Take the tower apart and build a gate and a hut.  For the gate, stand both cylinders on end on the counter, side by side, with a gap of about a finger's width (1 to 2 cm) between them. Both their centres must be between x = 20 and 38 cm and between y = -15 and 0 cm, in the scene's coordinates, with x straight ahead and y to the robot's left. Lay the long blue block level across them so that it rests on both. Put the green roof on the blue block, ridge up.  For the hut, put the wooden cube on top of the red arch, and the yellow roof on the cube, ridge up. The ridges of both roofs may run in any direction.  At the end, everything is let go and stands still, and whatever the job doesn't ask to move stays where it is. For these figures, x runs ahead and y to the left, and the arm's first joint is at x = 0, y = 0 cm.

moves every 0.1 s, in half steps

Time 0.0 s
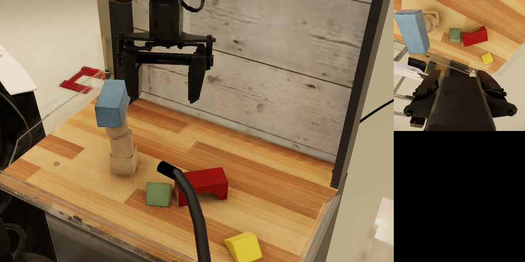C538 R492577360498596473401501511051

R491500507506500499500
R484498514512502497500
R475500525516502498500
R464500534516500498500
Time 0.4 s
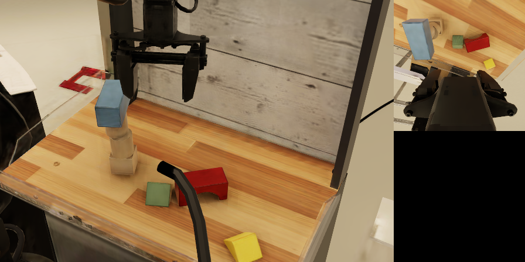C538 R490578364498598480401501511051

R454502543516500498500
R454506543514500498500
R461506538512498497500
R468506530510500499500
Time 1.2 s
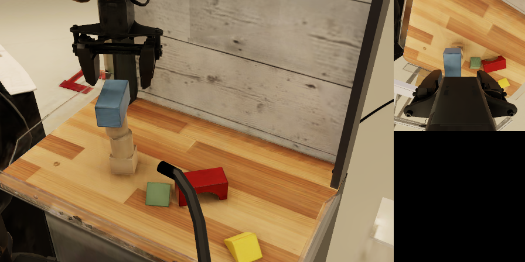C538 R478581374500600494401501511051

R489502509
R489502507506502501500
R491504509508502499500
R489506509508502499500
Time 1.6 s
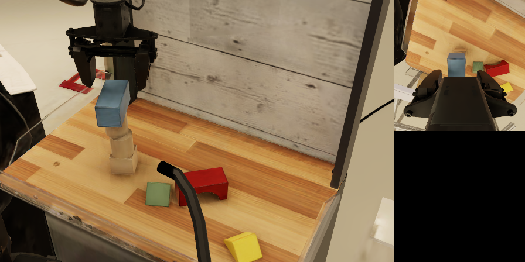C538 R477582376500600498401500511051

R489504509508502499500
R493500505
R496496503
R498496502
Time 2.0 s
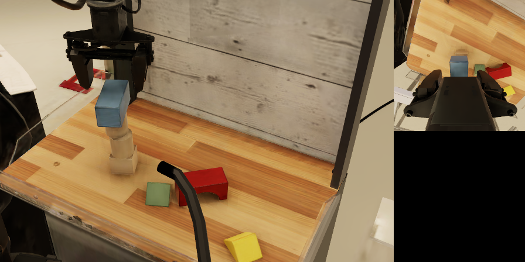C538 R476583377500600500401500511051

R498496502
R496496501
R496496501
hold
hold
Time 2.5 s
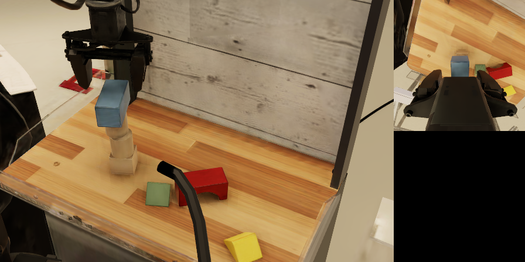C538 R476583377500600500401500512051

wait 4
R500512498
R500524498
R499526494
R499520496
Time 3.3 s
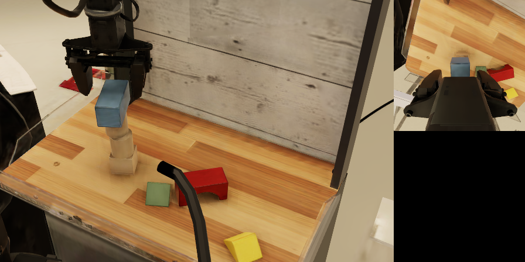C538 R476586376501600502401500512051

R498518498
R500518498
R500520498
R500520498
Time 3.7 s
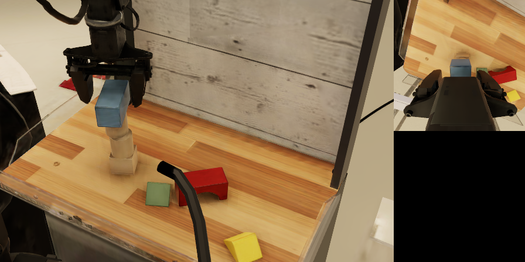C538 R476589376501600502401500512051

R500518498
R500512498
R500506500498498500460
R500504500498498500460
